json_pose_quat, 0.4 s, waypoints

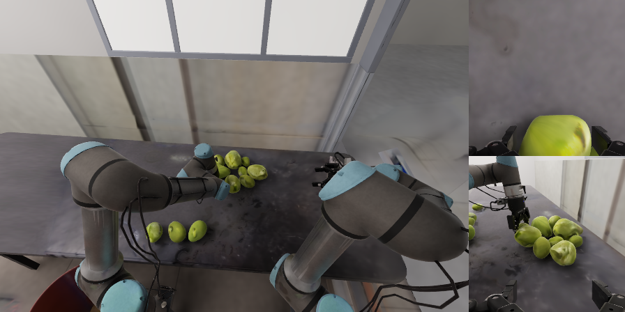R 531 -352 191, 29 83 -47, 95 -32 1, 87. L 566 114 22, 11 -12 -99, 63 78 -2, 88. Camera -102 -17 949, 70 4 -71, 6 -100 1
{"right": {"position": [0.531, -0.352, 0.191], "rotation": [0.297, -0.697, -0.500, -0.419], "gripper": 0.087}, "left": {"position": [0.566, 0.114, 0.022], "rotation": [0.073, 0.332, 0.940, -0.037], "gripper": 0.088}}

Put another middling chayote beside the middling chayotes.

{"right": {"position": [0.532, -0.352, 0.191]}, "left": {"position": [0.565, 0.114, 0.022], "rotation": [0.073, 0.332, 0.940, -0.038], "gripper": 0.047}}
